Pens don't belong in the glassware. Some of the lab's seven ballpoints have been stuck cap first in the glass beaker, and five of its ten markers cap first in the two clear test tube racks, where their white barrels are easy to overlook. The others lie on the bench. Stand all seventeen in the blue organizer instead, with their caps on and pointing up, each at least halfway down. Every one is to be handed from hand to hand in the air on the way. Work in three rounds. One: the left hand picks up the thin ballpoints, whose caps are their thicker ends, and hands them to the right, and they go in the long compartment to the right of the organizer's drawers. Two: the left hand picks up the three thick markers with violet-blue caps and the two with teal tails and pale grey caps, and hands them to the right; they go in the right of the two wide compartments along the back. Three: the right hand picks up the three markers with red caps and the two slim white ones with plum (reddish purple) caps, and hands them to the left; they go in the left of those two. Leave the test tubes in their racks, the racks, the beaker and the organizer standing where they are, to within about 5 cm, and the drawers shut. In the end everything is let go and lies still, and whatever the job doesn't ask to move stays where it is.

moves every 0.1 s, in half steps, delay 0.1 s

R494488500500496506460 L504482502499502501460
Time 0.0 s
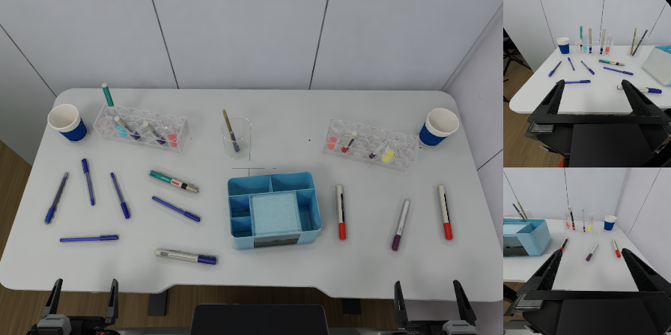C563 R581680278500502600600493500100 L416685283502505600600502498101

R489476503501492510460 L507466504496506501460
R477454505501486521460 L514430517494510503460
R469436505501480530466 L522406529493516504466
R467426509499478531478 L529398547490518504478
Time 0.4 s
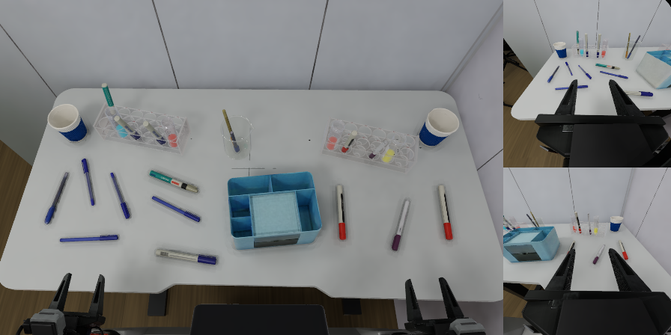C563 R578674279493501600600506507049 L418675285507507600600503493048

R464426512499476531492 L535404557489520505492
R463428516496476531500 L541418572487518507500
R464430518496478531500 L545426579489518505500
R470440518497480525500 L552450575489520505500
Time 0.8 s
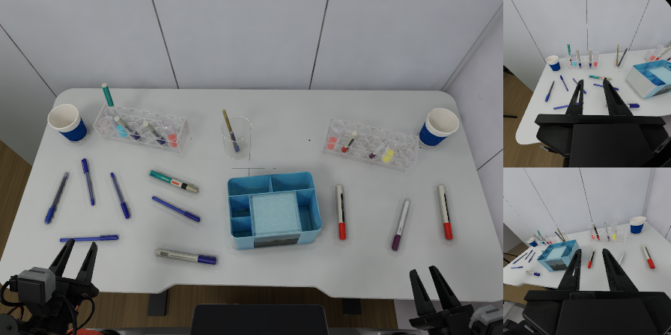C563 R571660281477499597593529522034 L425656296518513597598505481033

R478452518494486520500 L537466570491512505500
R476458515495484518500 L538476563491512505500
R486472511497492511500 L523486542494506503500
R484474512497490511500 L529494542494508503500
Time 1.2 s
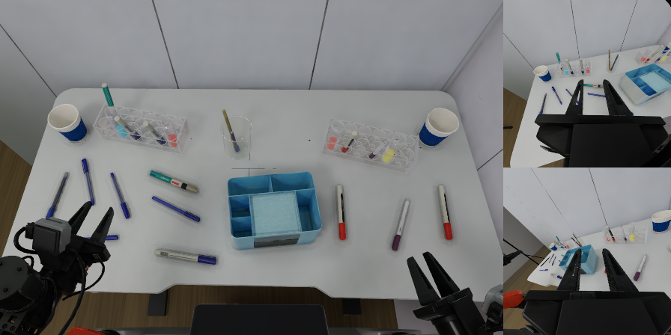C563 R566651284467498594585544531034 L432649309526518595596506472033

R481468515494488517500 L537494550496510504500
R477462519494486520500 L545496565491512505500
R484474512497490511500 L531502545493508504500
R481476512496488510500 L533506543496506504500
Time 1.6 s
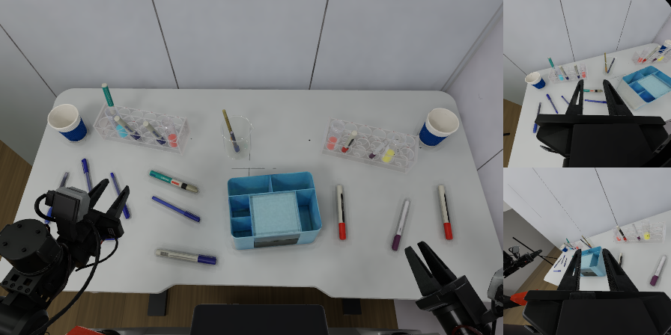C563 R563645287460497592576554535034 L439647319531522592594507467033

R477470516494486517500 L543508548496508504500
R475466523492486518500 L551514559491512505500
R481480515494488511500 L533514540493508504500
R483480514494488511500 L533516538496506504500
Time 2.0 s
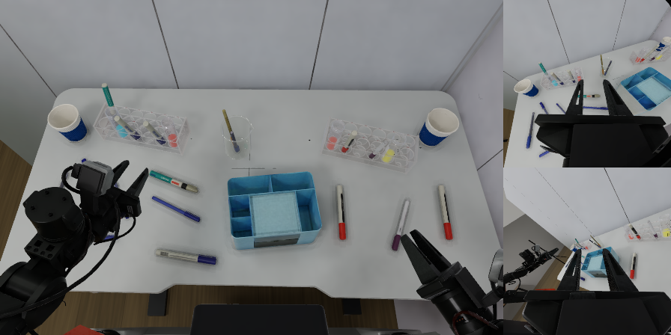C563 R559640290452497588567564538034 L446649328536526590592508461033

R483474519493488515500 L544520543494508506500
R477470525491486517500 L554530554491510505500
R484482518493492510500 L536524538493506504500
R480482516493490510500 L535526533496506504500
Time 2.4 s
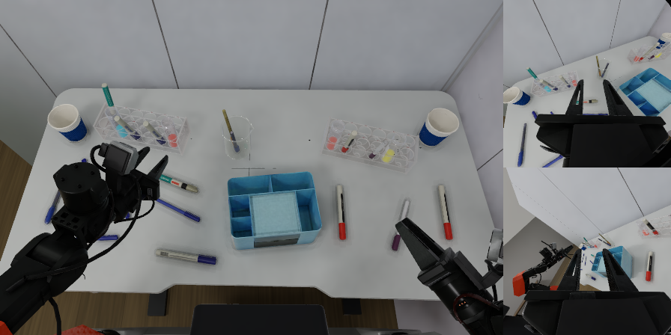C563 R555635294446496584556573539034 L454652336540529587590508456033

R476478518491486514500 L543528536496508504500
R473476526490484515500 L553542544493510507500
R483486519493490510500 L537534531494508506500
R481486518493490510500 L538534528496506504500
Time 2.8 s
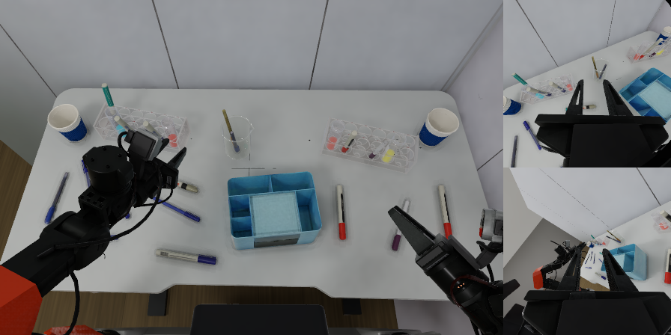C563 R551631298440496580546580538034 L462657343543533584587509452033

R475484521488486514500 L543538531494508506500
R471482525487484515500 L553550535491510505500
R480490519491488508500 L535540525493506504500
R480490516493488510500 L536540521496506504500
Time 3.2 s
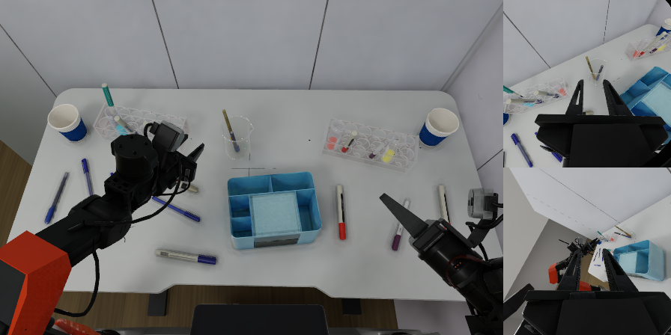C563 R547628302434496575535587535034 L469664349546537581585509448033

R477488522488488514500 L543542522496508504500
R472490529487486512500 L552558528493510507500
R480494519491488508500 L535546519494506506500
R474494525486486511500 L531538515496504504500
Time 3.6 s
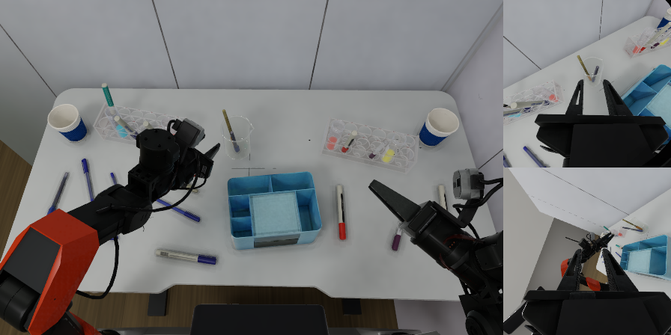C563 R543626306428496569524592530034 L477672354549540578582509444033

R462490533480480516500 L535536514497506503500
R454494544476476518500 L527530511497504503500
R455504546473476518500 L510522502
R455508543473478518500 L501504499
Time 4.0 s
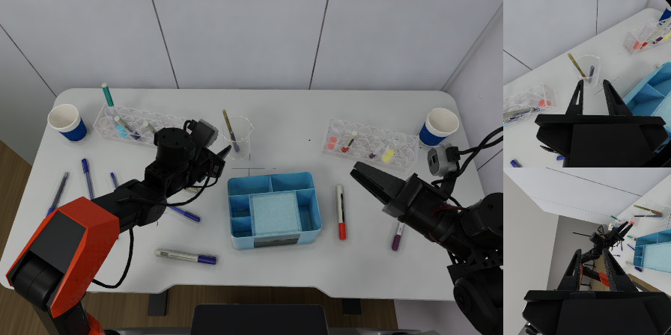C563 R537625312420497559509598518034 L482678357550542575581509441033

R455510543474478516500
R452516540471476513500
R454522541470476515500
R454526539469476513500
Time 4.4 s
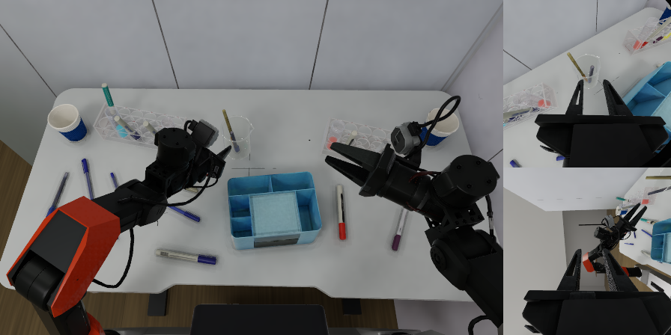C563 R528627320412497547495600497034 L482678357550543575580509441033

R454532539470478509500
R454534536470478509500
R457534530473478509500
R471526519483486505500
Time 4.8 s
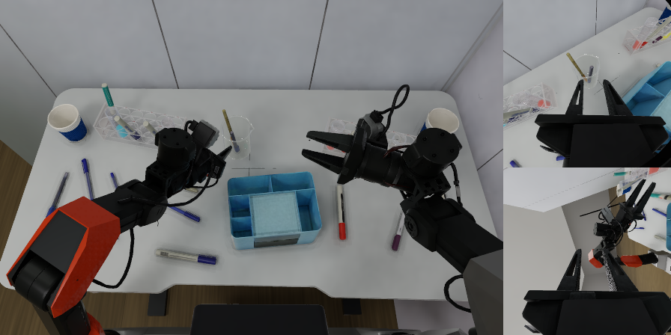C563 R520632327406498533489596474034 L482678356550543575580509441033

R477524514486490502500
R477518508486488502500
R476518509486488502500
R480520511487492504500
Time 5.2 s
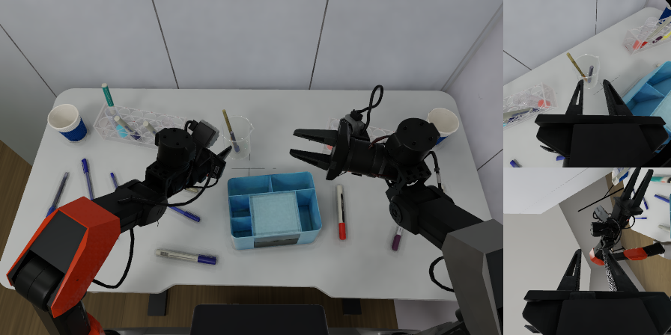C563 R516637331403499526489592462034 L482678356550543575580509441033

R484514507491494503500
R486512502493494501500
R486510502493492501500
R486512502493492501500
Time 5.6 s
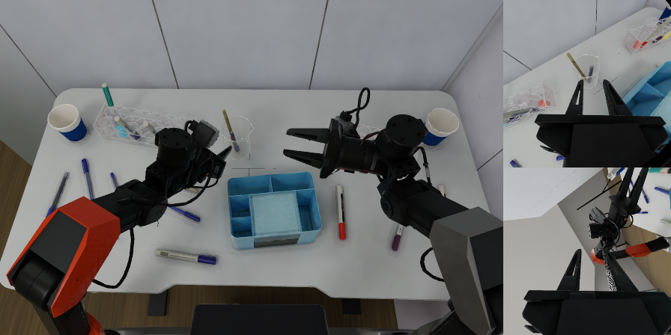C563 R514639332402499522489588454034 L482678356550543575580509441033

R487512504494494500500
R490510501496496501500
R493504498
R494502497
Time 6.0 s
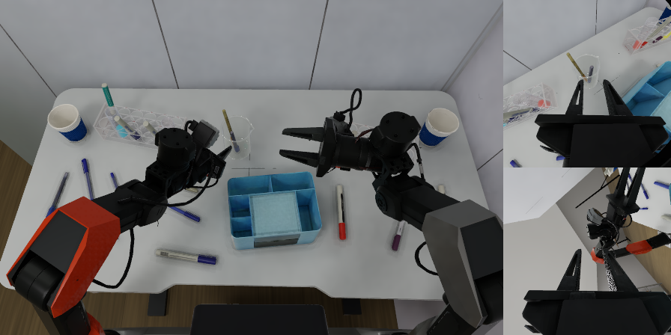C563 R512641334402499519490586451034 L482678356550543575580509441033

R496502496
R496502496
R497502497
hold
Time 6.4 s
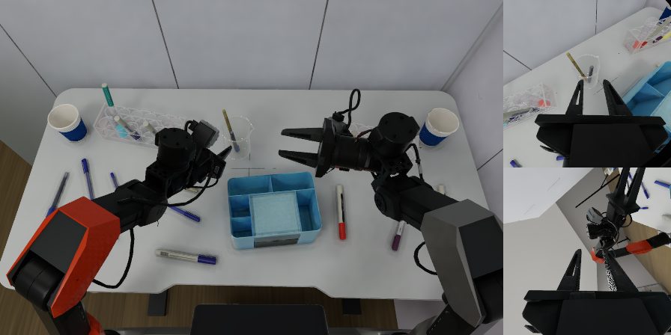C563 R512641333402499519490586451034 L482678356550543575580509441033

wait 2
R499502501 L504504507
R499502501497502500500 L508506514
R500504506493506501500 L516516529
R501504507489508503500 L522526540
